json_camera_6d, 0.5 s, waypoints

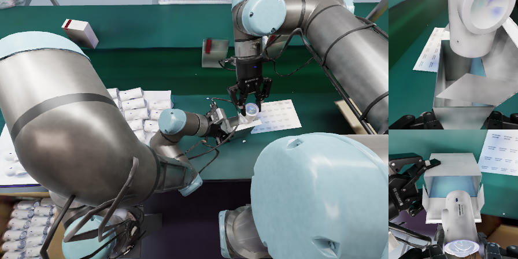R 186 -63 630, 18 86 47, 96 -26 11, 49. L 136 2 780, 67 9 73, 28 89 -37, 58. Camera 783, 1 -38 -92
{"right": {"position": [0.186, -0.063, 0.630], "rotation": [-0.220, -0.431, 0.875, 0.959, -0.261, 0.113], "gripper": 0.049}, "left": {"position": [0.136, 0.002, 0.780], "rotation": [0.684, -0.455, -0.571, 0.282, 0.886, -0.368], "gripper": 0.058}}

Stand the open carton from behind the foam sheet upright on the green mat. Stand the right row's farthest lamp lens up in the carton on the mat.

{"right": {"position": [0.182, -0.068, 0.643], "rotation": [-0.214, -0.429, 0.878, 0.960, -0.260, 0.106], "gripper": 0.038}, "left": {"position": [0.135, 0.002, 0.779], "rotation": [0.683, -0.457, -0.570, 0.286, 0.885, -0.367], "gripper": 0.058}}
